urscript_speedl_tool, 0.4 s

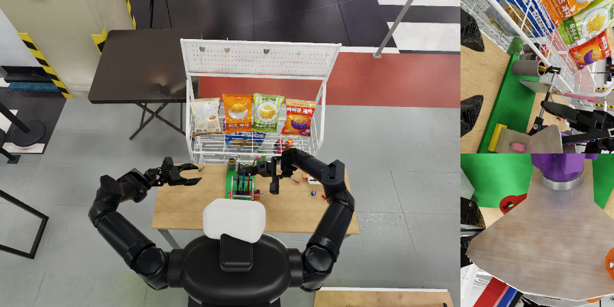R 55 1248 615, -87 49 10, -50 -86 -7, 8. L -146 1250 613, 84 44 31, 36 -3 -93, 62. Camera 1347, 1 86 50, 100 -1 0

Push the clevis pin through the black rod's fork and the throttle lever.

speedl(in_tool([0.000, 0.000, 0.000, 0.00, 0.00, 0.00]), a=5) # right
rq_move(255) # right
speedl(in_tool([-0.082, -0.048, 0.009, 0.43, 0.04, -0.28]), a=5) # left
rq_move(133) # left
